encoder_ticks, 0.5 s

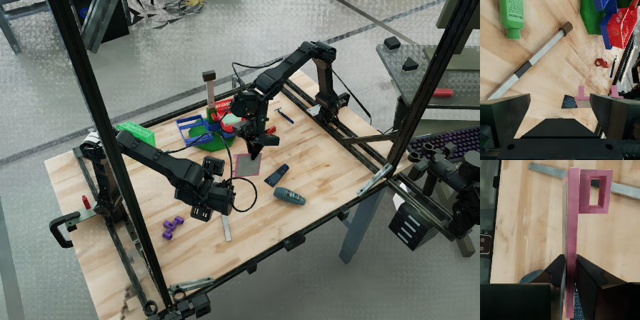R joints 8 110 92 -45 -19 13, -120 -7 151, -38 38 -84, 92 8 -38, 6. L joints -49 100 73 -62 -47 5, -157 158 150, 46 -58 -67, 40 -54 74, 71. Camera -791 462 1036, 57 -36 -74, -53 -85 0
2145,3301,3095,1532,1832,2191,6,1492,3181,2884,1347,1516,2105,71

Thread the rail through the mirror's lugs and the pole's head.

2141,3155,2932,1546,1858,2182,0,1527,3137,2832,1440,1597,2262,64
